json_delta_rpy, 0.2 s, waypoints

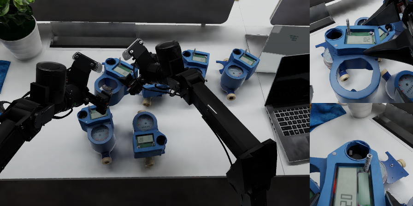R 480 72 215, 38 78 -50, 86 -49 -12, 69. L 397 147 259, 70 -42 -59, -51 -86 1, 88. Camera -1 0 871, 50 -2 -87, 3 -100 4

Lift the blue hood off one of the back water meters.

{"right": {"position": {"x": -17.2, "y": -57.6, "z": 3.0}, "rotation": {"roll": 0.0, "pitch": -0.3, "yaw": 0.1}, "grip": 0.55}, "left": {"position": {"x": -1.0, "y": 2.7, "z": -3.0}, "rotation": {"roll": 1.0, "pitch": 0.8, "yaw": 0.8}}}
